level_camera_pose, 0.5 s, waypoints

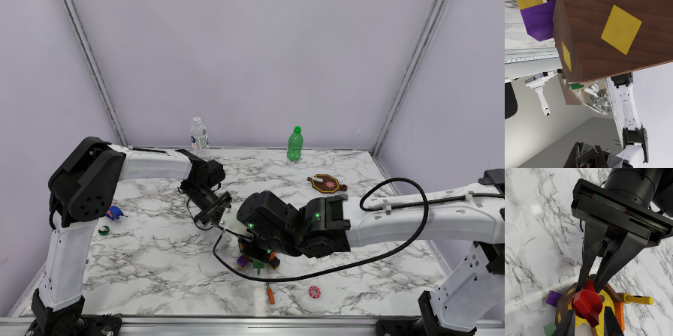R -14 483 344, -49 67 56, 35 -44 83, 19. L -34 525 376, 73 32 -61, 68 -26 68, 13. Camera 659, 1 64 77, 100 -1 0
R496621336451567556535456583019 L491631344573532439568474568013

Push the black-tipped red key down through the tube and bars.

R497621336452568556534456583000 L491631344572532439569474568000
